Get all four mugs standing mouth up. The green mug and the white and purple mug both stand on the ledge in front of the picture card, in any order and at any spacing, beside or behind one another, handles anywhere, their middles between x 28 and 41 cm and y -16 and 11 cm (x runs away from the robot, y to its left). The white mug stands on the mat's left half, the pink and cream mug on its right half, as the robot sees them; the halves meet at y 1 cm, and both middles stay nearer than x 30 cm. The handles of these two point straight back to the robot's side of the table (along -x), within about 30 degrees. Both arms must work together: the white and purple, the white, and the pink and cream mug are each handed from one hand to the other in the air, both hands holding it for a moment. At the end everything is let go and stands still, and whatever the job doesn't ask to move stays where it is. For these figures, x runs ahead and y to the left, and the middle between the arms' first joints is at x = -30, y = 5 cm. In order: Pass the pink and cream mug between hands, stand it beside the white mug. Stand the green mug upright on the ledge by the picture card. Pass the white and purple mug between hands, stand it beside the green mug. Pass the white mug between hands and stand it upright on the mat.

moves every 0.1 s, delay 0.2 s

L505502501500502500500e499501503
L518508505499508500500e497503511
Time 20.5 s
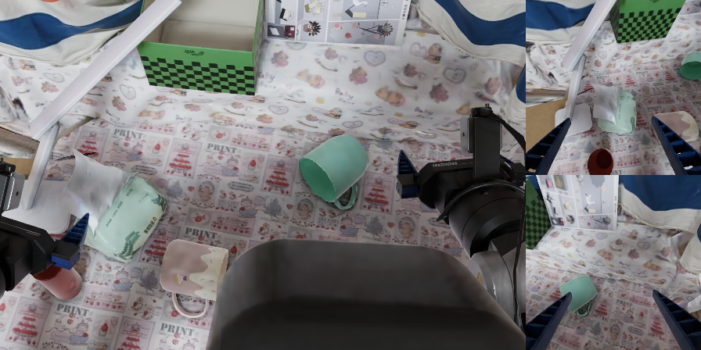C564 R561699357490557581599501512101e575694248 L429702337525558577595498470101e412682225

L536515508498516499500e494506524
L553520509497524499500e492507535
L564524507496530501500e491506545
L569526502497534502500e492503552
L569527495498538504500e493499556
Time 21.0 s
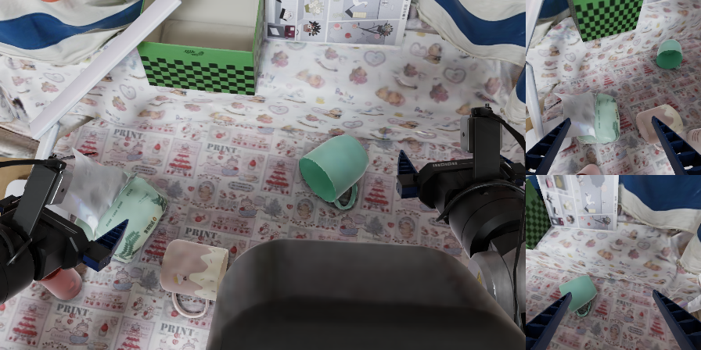C564 R561699357490557581599501512101e575694248 L449711341549562562580496441101e410683237

L561529488497539506500e494494559
L549528485498539508500e496489560
L534528483499537509500e498485557
L518526484499534510500e499481552
L503523487499530510500e500479546
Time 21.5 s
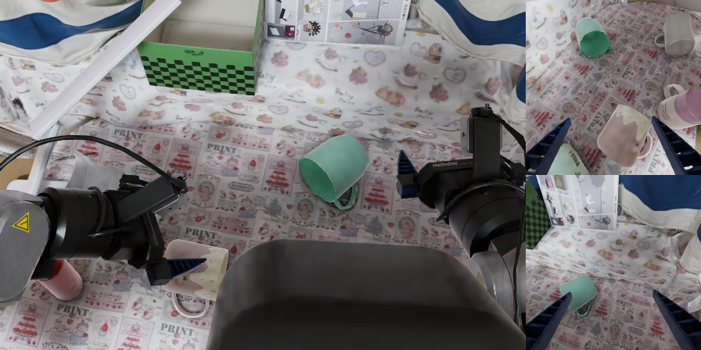C564 R561699357490557581599501512101e575694248 L477726335569570516523499403101e406680264

L493518492499525510500e501478539
L487514496499519509500e501480531
L487509499500513506500e500484521
L491505501500507504500e500490512
L496502501500503502500e500496505
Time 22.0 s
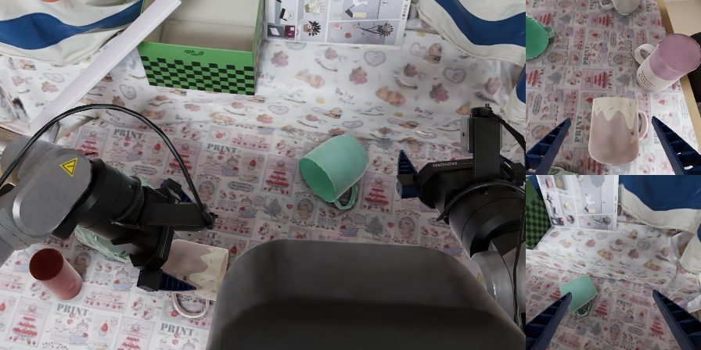C564 R561699357490557581599501512101e575694248 L475735331558580487482498402101e405671282

hold
hold
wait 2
L501516499e503503500
L501548497e510509501
L499557493e513511501
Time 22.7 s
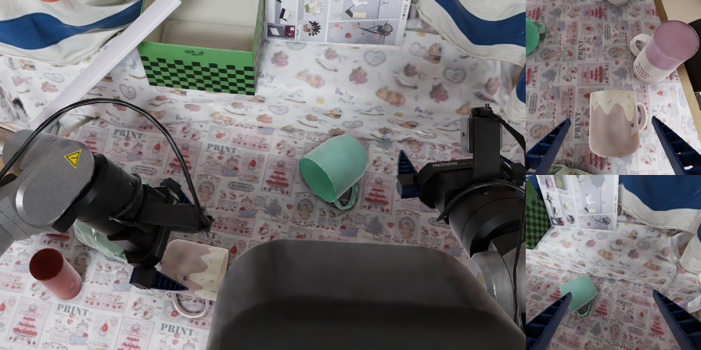C564 R561699357490557581599501512101e575694248 L474738331556581486479498402101e406670285

L498532493e508506501
L500507498
L502499501
hold
hold
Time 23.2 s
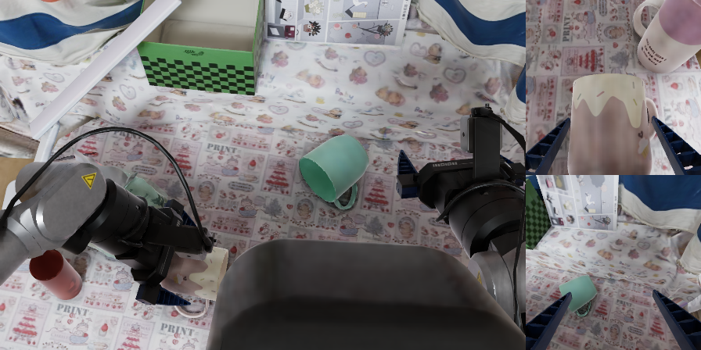C564 R561699357490557581599501512101e575694248 L473752330556582486479497402101e408672285

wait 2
L501501499499500500460
L501501499499500500460
L501500500500500500460
L501500500500500500460
L500500500500500500460
L501500500500500500460
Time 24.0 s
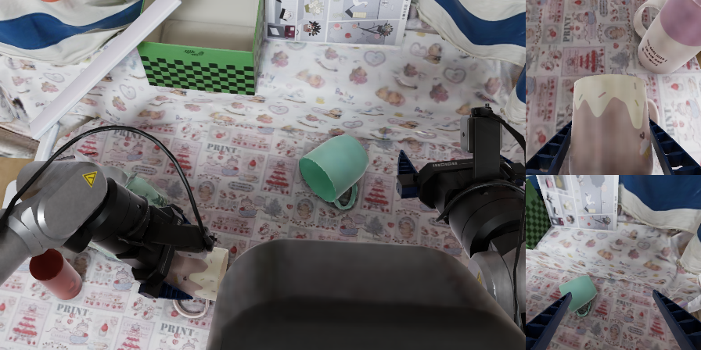C564 R561699357490557581599501512101e575694248 L473752330556581485479497402083e409673285

L508491499499499496490e500501499
L525466499496496485490e499504494
L539436500494494474490e498508488
L537418503495493469490e498509485
L525420505497494471490e497508485
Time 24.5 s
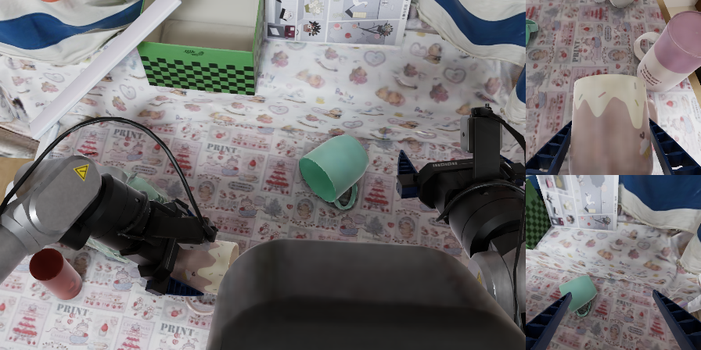C564 R561699357490557581599501512101e575694248 L483738330572568485483496402083e409674283

L511445503499497481490e498505489
L503477501500499492490e499503495
L500495500
L500500499
hold
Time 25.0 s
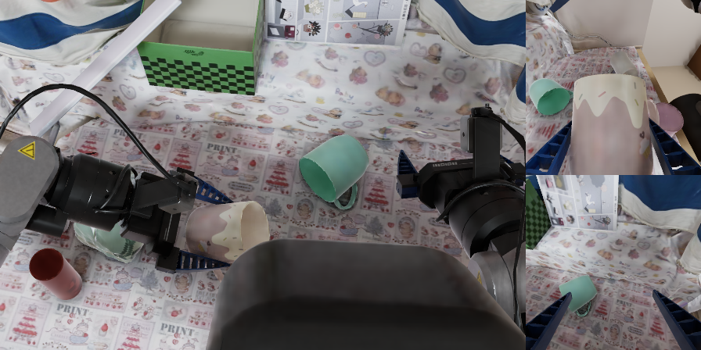C564 R561699357490557581599501512101e576694248 L489715331589544488487498401083e408676279

hold
R497501500500499501500e500500501
R488505501498496503500e502499503
R476510501496493506500e504499506
R464513500494489508500e505498509
R455516497492487510500e506497511
R451516493491485512500e508496513
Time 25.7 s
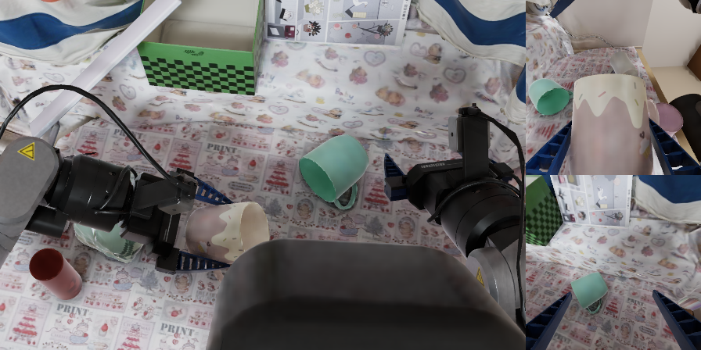C564 R552703357477560576597511521101e577694250 L489715331589544488488498401083e408676279

R447515489490484513500e508496514
R448513485488484514500e509495516
R448509480487483515500e509494517
R454506477486484515500e509493517
R459502476486485514500e509493517
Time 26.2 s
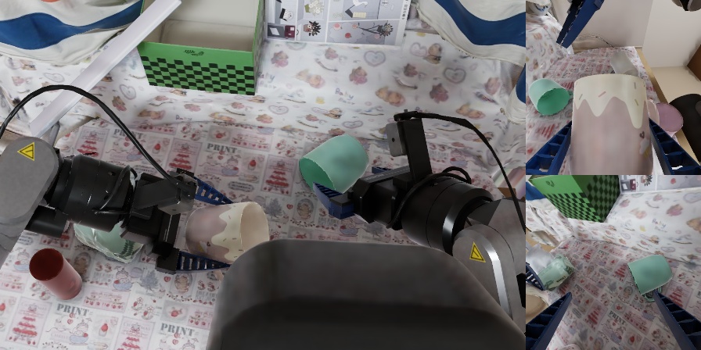C564 R524710349441563551581541542101e580692257 L489715331589544488488498401083e408676279

R465498476486487513500e508493516
R471495476486489513500e508493515
R477493479487490512500e507493513
R483492483489492510500e506493512
R488492487491494508500e505494510
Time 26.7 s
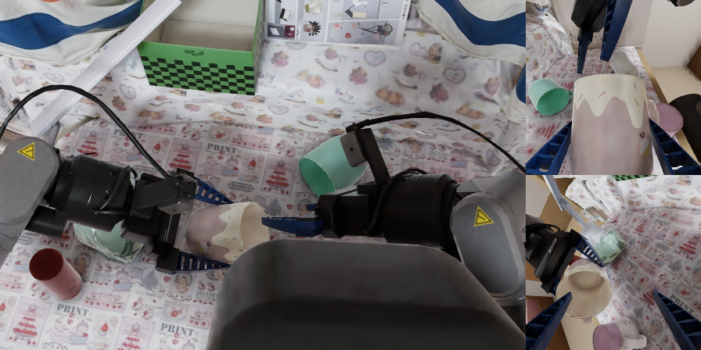C564 R506708335418554518556570544101e584688264 L489715331589544488488498401083e408676279

R492494491493496506500e504496507
R496496495496498503500e502497505
R499498498e501499502
R500500500
hold
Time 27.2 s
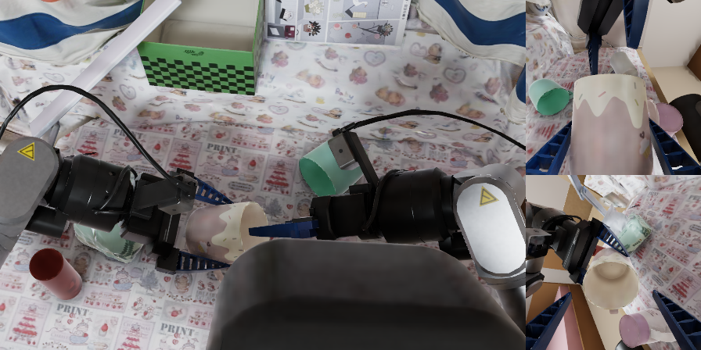C564 R502705330413548507547579539101e584687268 L489715331589544488488498401083e408676279

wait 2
R488506502e495501504
R461521506500501500500e485503509
R441531505e476505512
R449527498e479504510
R476512497e490502505
R494503499
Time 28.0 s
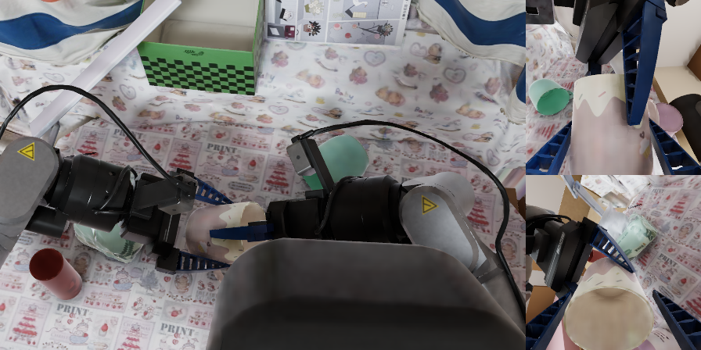C564 R485715332413548508547579539101e580688270 L489715331589544488488498401083e408676279

hold
hold
hold
R500499501500501499460
R500500501500501499460
R499499500501500500460
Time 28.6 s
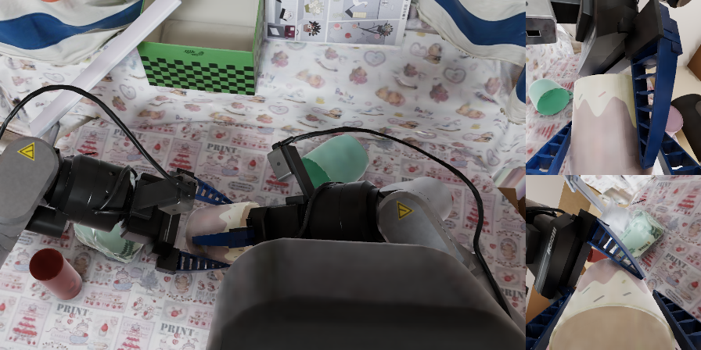C564 R483716332413549508548579538087e578688271 L489715331589544488488498401083e408676279

R500499500501499500460
R500499500501499500460
R500500500500500500460
hold
hold
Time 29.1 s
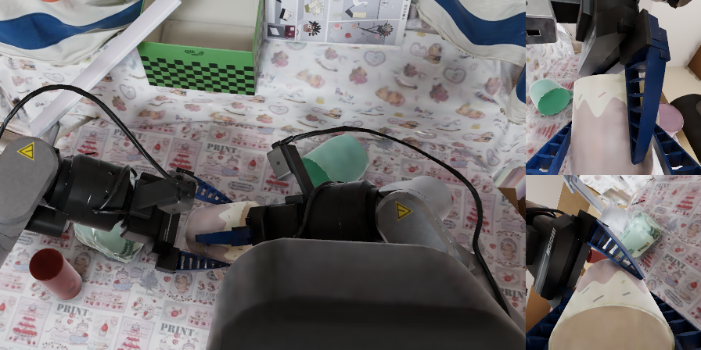C564 R483715332413549509548579539084e578688271 L489715331589543488488498401083e408676279

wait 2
L500500500500500500518
L499500500500500500518
L499500500500500500515
Le495495501
Le495495501
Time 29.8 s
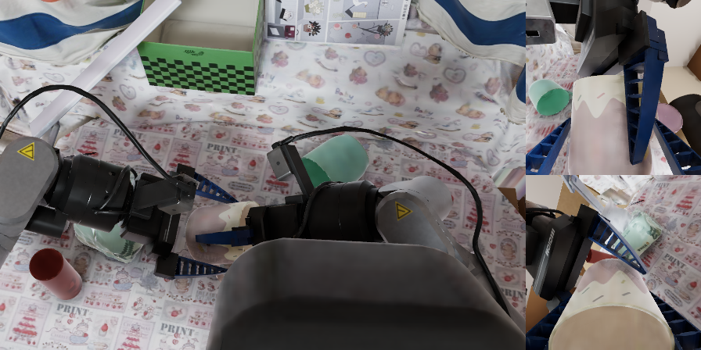C564 R483715332413549509548579539084e578688271 L489715331589543488487498401100e408676279

L499501502
L500500502
L499500502
L499500502
L499500502
L499500502
L499500502
L499500502
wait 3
R504509499499499496490e503497504
R519534498494497486490e510488517
R547562501489496472490e518475532
